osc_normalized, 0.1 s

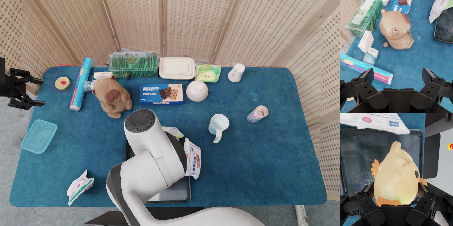R 300 31 168, -23 -7 -97, -97 -4 23, 74. L 534 465 255, 20 -54 -82, -94 -35 0, 85. Camera 251 -15 873, 35 1 -94, 5 -100 1

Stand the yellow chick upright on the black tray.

[-0.070, -0.093, 0.001, -0.050, 0.045, 0.031, 0.20, 0.000, 0.000, 0.000, 0.000, 0.000, 0.000, -1.00]
